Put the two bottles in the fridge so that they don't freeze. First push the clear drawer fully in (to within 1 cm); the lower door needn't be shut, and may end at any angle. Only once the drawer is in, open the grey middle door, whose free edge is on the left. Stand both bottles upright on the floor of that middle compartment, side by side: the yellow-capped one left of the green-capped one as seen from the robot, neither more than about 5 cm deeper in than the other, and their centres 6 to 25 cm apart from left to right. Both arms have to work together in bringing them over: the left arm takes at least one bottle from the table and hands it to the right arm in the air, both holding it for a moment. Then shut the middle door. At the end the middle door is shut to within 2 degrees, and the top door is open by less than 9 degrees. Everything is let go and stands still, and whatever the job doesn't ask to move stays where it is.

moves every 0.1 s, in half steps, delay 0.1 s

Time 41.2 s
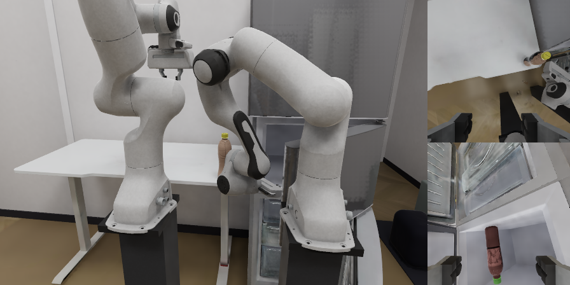C516 R557622515571527564435490576078e508493458 L456515528500600500594500466050e444443410

R349420468482454495500
R350418478485448495500
R352418486489444494500
R355422502495440491500
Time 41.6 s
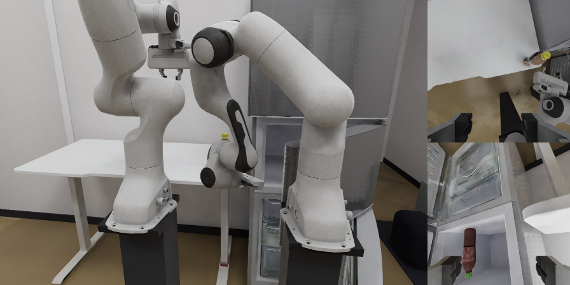C516 R536616513557533575422494562078e508483450 L456515528500600500594500466050e444443410

R359426515501438489500
R381444541511442485500
R400462564518448481500
R438476554518464484500
